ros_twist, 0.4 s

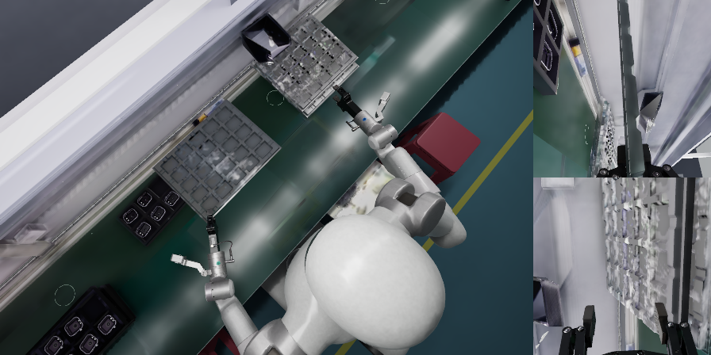R 377 -540 144, 94 -25 -25, -26 -1 -96, 54. L 393 124 154, 80 -60 0, 0 0 100, 12. Camera 169 75 1142, 17 -18 -97, -72 -69 0

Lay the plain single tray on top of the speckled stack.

right_twist: {linear: {x: -0.004, y: 0.142, z: 0.015}, angular: {x: 0.01, y: -0.13, z: 0.01}}
right_gripper: {position: 0.051}
left_twist: {linear: {x: 0.026, y: -0.048, z: 0.006}, angular: {x: -0.01, y: -0.01, z: 0.00}}
left_gripper: {position: 0.001}
